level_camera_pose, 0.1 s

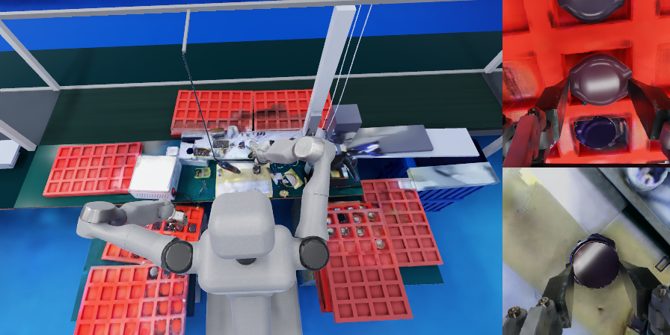R 8 1369 709, -16 97 16, 61 -3 79, 42. L -445 1493 406, 1 100 0, -20 0 -98, 51. Camera 1544, -2 89 46, 100 2 0
R502842427484597516561497579042 L389873351501600500480500402051

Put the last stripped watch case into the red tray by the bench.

R502843427484597516561497579029 L389874351501600500481500402030
